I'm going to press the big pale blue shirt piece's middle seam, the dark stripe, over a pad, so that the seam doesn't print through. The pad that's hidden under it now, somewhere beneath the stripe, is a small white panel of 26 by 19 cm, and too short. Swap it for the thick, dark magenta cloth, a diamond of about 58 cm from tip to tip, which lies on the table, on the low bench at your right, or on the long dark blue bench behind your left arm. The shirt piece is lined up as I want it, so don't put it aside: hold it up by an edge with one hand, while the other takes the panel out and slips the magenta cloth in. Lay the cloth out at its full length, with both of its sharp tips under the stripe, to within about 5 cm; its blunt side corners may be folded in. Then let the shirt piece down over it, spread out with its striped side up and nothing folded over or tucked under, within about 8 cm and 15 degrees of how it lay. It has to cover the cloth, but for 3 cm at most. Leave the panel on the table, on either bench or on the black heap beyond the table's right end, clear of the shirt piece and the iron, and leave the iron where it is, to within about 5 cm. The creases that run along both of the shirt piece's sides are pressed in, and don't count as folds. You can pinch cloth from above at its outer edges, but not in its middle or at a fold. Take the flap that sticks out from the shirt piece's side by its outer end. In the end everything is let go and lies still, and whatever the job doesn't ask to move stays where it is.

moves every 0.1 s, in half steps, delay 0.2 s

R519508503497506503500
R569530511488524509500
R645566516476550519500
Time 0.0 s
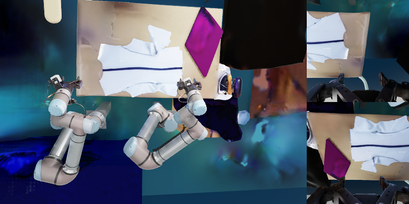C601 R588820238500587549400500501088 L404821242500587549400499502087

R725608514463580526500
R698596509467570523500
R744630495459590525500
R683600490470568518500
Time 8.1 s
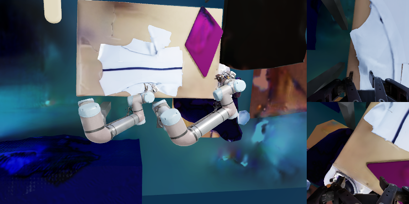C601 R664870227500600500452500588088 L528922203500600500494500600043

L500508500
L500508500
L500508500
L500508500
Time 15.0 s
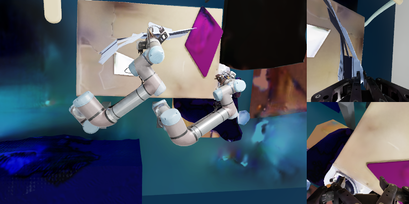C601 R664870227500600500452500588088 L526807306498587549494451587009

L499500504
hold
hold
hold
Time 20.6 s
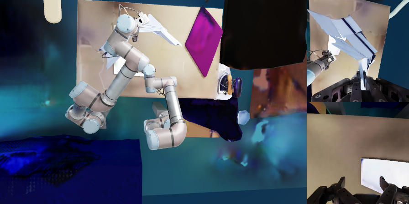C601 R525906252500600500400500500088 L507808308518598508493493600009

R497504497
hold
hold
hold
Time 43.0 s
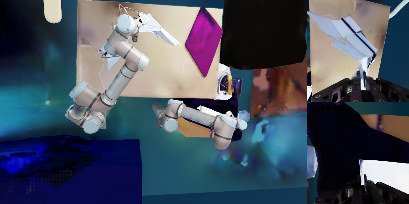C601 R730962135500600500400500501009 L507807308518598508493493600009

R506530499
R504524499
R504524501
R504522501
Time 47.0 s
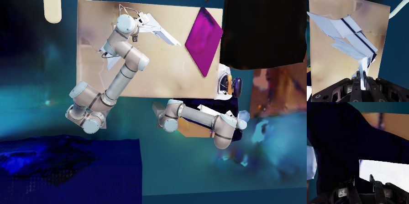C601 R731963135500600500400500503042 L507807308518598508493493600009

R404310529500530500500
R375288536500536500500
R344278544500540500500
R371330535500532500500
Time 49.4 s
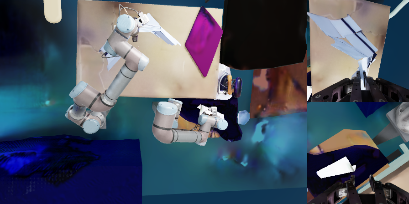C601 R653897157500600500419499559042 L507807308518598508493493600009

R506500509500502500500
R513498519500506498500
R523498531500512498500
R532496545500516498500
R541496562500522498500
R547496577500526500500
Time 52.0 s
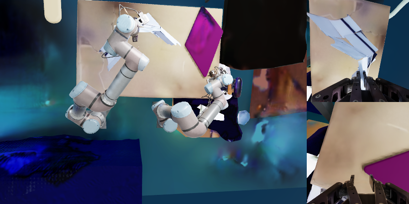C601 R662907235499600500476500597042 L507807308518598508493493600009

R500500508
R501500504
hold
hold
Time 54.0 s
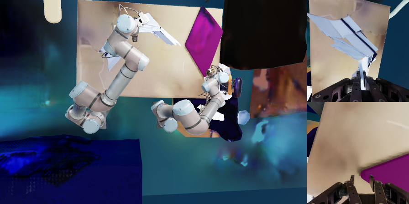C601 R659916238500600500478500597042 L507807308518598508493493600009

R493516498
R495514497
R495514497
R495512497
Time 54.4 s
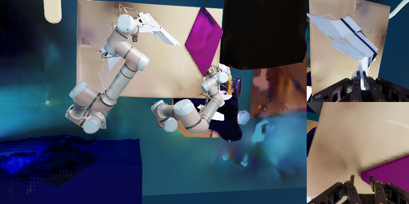C601 R659917238500600500478500597042 L507807308518598508493493600009

R495510497
R495510497
R496510499
R498510499
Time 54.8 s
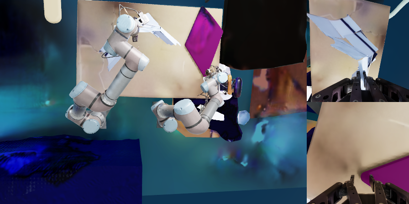C601 R659918238500600500478500597042 L507807308518598508493493600009

R498510499
R498510499
R497510497
R497510497
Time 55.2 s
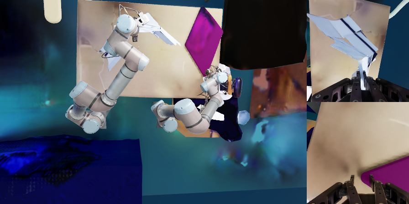C601 R659919238500600500478500597042 L507807308518598508493493600009

R497510497
R497510497
R497508497500500500460
R497506497500500500460
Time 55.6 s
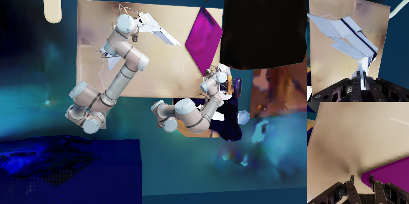C601 R659920238500600500478500597042 L507807308518598508493493600009

R497504497500500500460
R497504497
R497504497500500500473
R497502497500500500488
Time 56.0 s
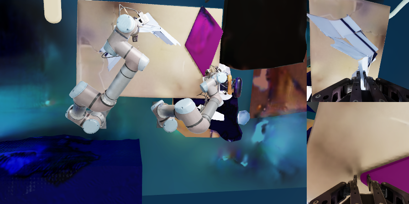C601 R659921238500600500478500597020 L507807308518598508493493600009

R498502499500500500491
R500500498500500500491
R500500500500500500491
hold
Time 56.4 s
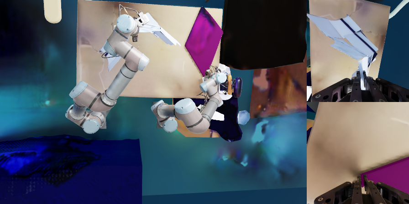C601 R658921238500600500478500597010 L507807308518598508493493600009

hold
hold
hold
hold
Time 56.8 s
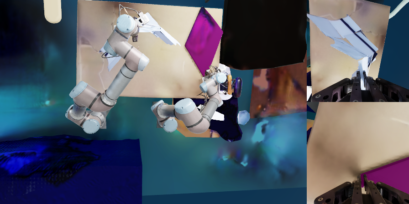C601 R658921238500600500478500597010 L507807308518598508493493600009

hold
hold
hold
hold
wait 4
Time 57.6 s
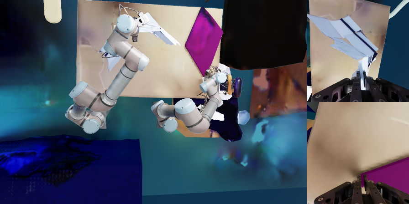C601 R658921238500600500478500597010 L507807308518598508493493600009

hold
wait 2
R503492505
R512474522500502500491
R525442547500504500491
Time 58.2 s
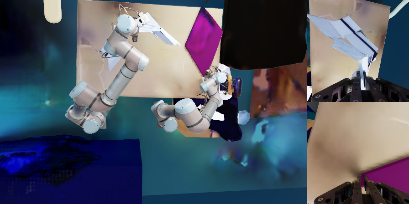C601 R658921238500600500478500597010 L507807308518598508493493600009

R535402580500508500491
R541358609500510500491
R538314633500512500491
R526272648500514500491
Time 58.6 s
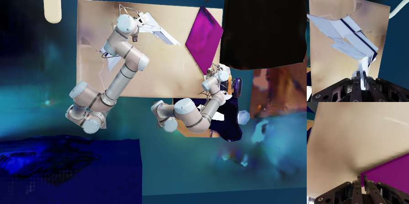C601 R660917241500600500479500598009 L507807308518598508493493600009

R514312618500512500491
R495288619500512500491
R476264614500514500491
R475308589500510500491
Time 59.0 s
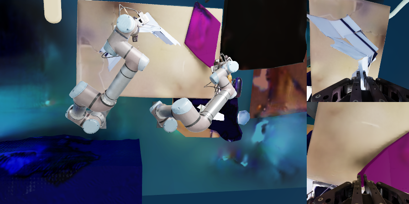C601 R665893259500600500485500599009 L507807308518598508493493600009

R456282586500512500491
R436266579500512500491
R443312558500510500491
R428300549500512500491
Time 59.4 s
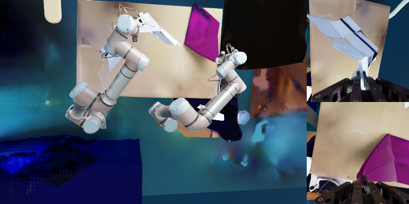C601 R663867271500600500490500599009 L507807308518598508493493600009

R417302538500512500491
R410304529500512500491
R412322520500510500491
R428362510500508500491
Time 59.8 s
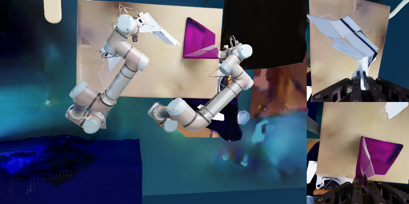C601 R655843278500600500495500600009 L507807308518598508493493600009

R450408505
R469446502
R484472500
R490486501
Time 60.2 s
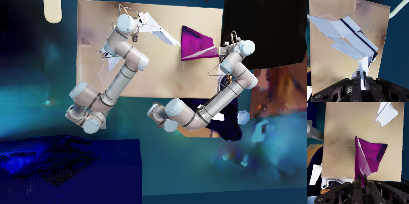C601 R646825279500600500499500600009 L507807308518598508493493600009

R494494501
R496496501
hold
hold
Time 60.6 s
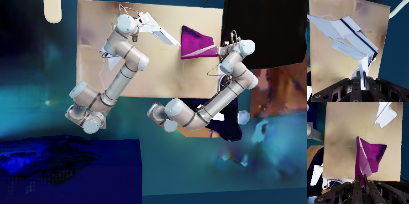C601 R645823280500600500499500600009 L507807308518598508493493600009

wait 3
R503498497500502500491
R513484486500512500491
R526462471500528500491
R538436449500548500491
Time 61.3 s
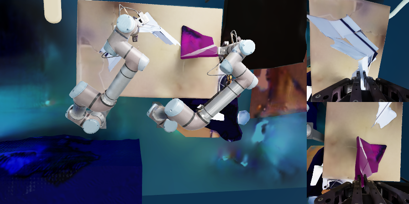C601 R644822280500600500499500600009 L507807308518598508493493600009

R551410427500568500491
R559388406500586500491
R560370388500600498491
R556358372500612498491
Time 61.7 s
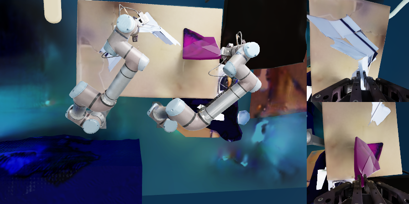C601 R648816275500600500516500599009 L507807308518598508493493600009

R549354359500618498491
R540354351500622500491
R529360348500620500491
R518368353502616500491
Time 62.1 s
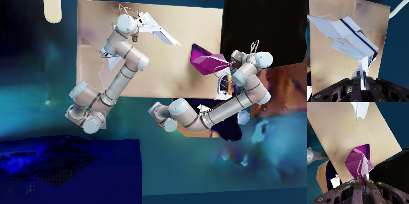C601 R655800260500600499557501582009 L507807308518598508493493600009

R506382362502606500491
R498400379501594498491
R493420399500578500491
R493442425500558500491
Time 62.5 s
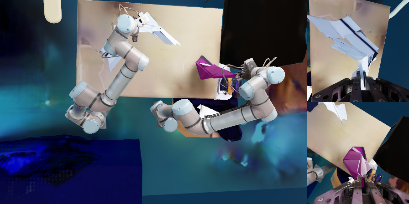C601 R658784243500600500589500546009 L507807308518598508493493600009

R495462450500538500491
R496478470500522500491
R498488484500512500491
R500494492
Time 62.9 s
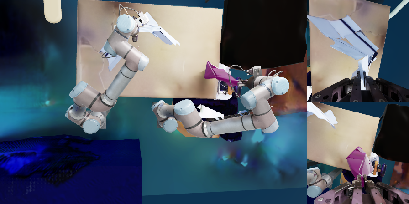C601 R657776233500600500598500521009 L507807308518598508493493600009

R501496496
R501498498
R501498498
hold
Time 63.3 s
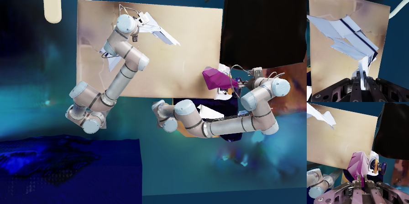C601 R657775232500600500599500517009 L507807308518598508493493600009

hold
R495504503
R475510515
R443522529
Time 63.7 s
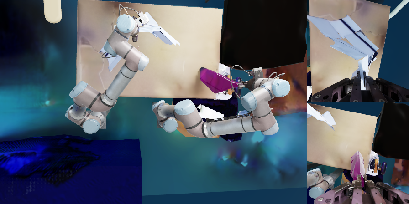C601 R657775232500600500599500516009 L507807308518598508493493600009

R403536541501498504491
R365554551
R330576554500498508491
R304596548500498508491
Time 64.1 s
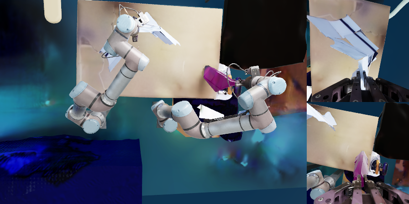C601 R652777235499600500599501516009 L507807308518598508493493600009

R286614536498498509491
R280626521498500509491
R287634505498500509491
R304632493498500509491
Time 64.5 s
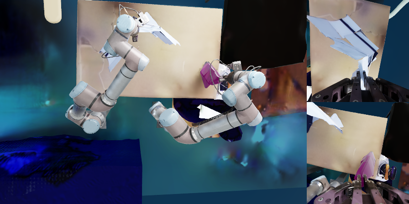C601 R630787241496600500598504517010 L507807308518598508493493600009

R335620485498500507491
R374592483
R416562487
R450538492
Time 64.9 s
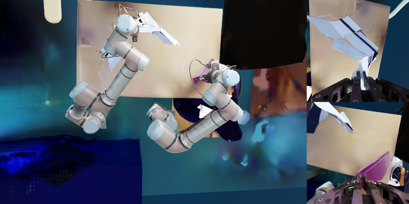C601 R606802241492600499598508516010 L507807308518598508493493600009

R474520494
R485510498
R491504498
R496502499
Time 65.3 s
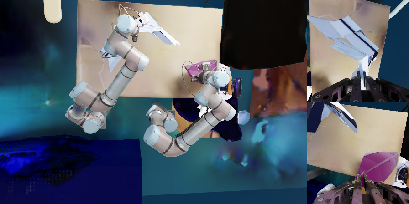C601 R599808240492600499598509516010 L507807308518598508493493600009

hold
hold
hold
hold
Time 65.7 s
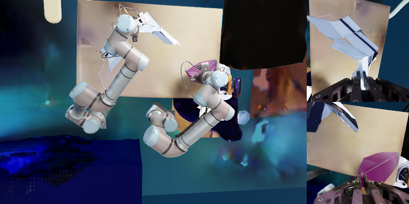C601 R598809239492600499598509517010 L507807308518598508493493600009

R495508505
R480534520501500504491
R452576537500500508491
R417626554502500514491
R378674562501500518491
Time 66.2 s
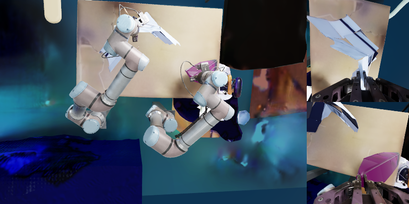C601 R597810240491600499598509517010 L507807308518598508493493600009

R339714558500500523491
R364676541500500516491
R341694524499500519491
R321708503497500521491
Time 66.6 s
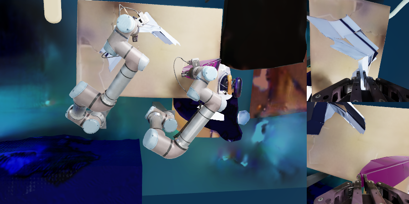C601 R584828247484599499597516517010 L507807308518598508493493600009

R354666494496500517491
R336680474494500518491
R331682455492500518491
R327682437492500518491
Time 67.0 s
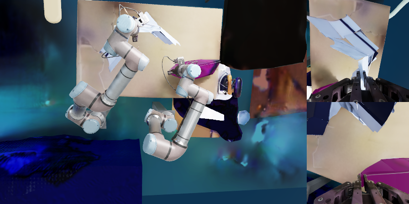C601 R565851249476597499596523517010 L507807308518598508493493600009

R366642446493500514491
R384620443495500512491
R415588452496500509491
R443560465498500507491
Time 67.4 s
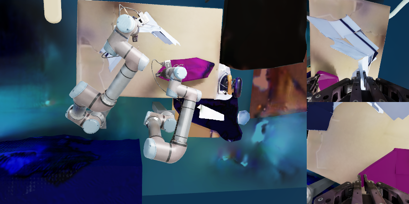C601 R546872244470595496594531516010 L507807308518598508493493600009

R465536478
R482520488
R490510494
R495504497
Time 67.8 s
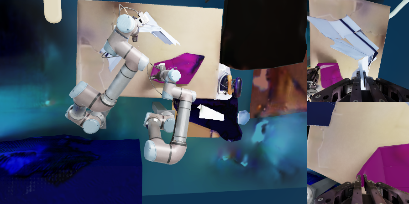C601 R538880239467594495593534516010 L507807308518598508493493600009

R498502499
hold
hold
hold
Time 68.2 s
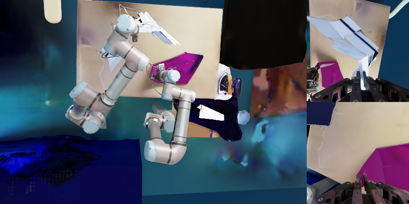C601 R537881239466594495593534516010 L507807308518598508493493600009

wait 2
R491502506
R466512527
R423528555500502502491
R371548585503504503491
R309570601503506505491
R251594601502506510491
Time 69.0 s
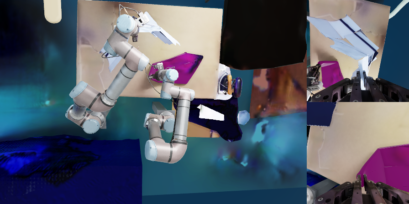C601 R533882241466594495593534516010 L507807308518598508493493600009

R290578575502506508491
R254594555501504512491
R228606527498504515491
R280586511499504511491
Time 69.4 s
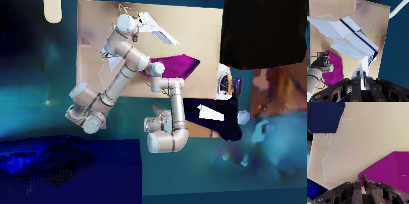C601 R509892253463593497592537514010 L507807308518598508493493600009

R259598488495502514491
R262600464495502514491
R313580465495502512491
R327576456494500510491
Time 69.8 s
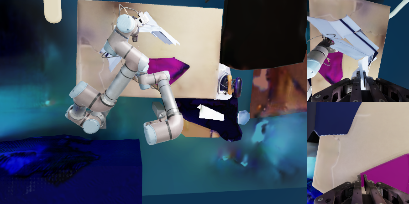C601 R480903255459591497590542512010 L507807308518598508493493600009

R370560459496500507491
R410542470497500505491
R443526480
R468514490
